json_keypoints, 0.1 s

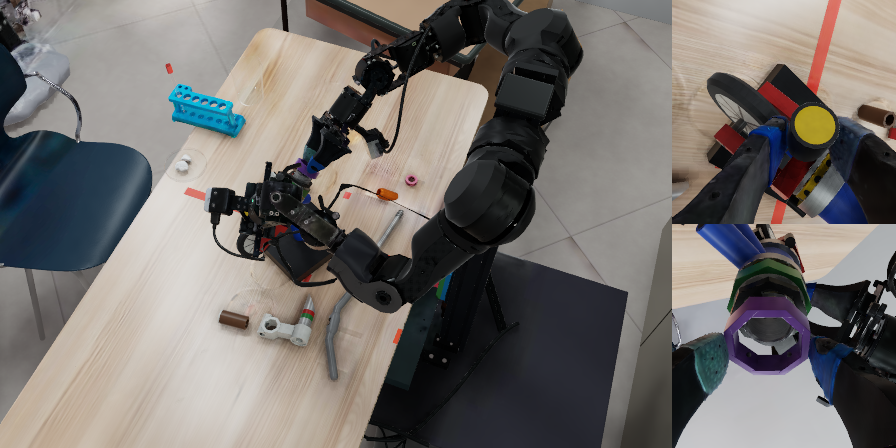R 330 6 224, 35 69 -63, -52 70 49, 44. L 397 114 172, 46 -29 -84, 22 -88 42, 22. Camera -20 739 1240, 21 -52 -83, -93 -38 0
{"right": {"points": [288.1, -76.9, 299.3, 346.5, -15.9, 208.3, 313.5, 28.8, 239.3]}, "left": {"points": [341.5, 148.9, 272.6, 401.3, 95.6, 180.8, 391.9, 132.8, 162.8]}}

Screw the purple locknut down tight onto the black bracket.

{"right": {"points": [288.9, -77.3, 297.7, 335.4, -0.9, 217.1, 325.1, 13.1, 226.9]}, "left": {"points": [341.3, 148.7, 272.6, 398.9, 105.5, 176.0, 394.4, 123.0, 167.6]}}
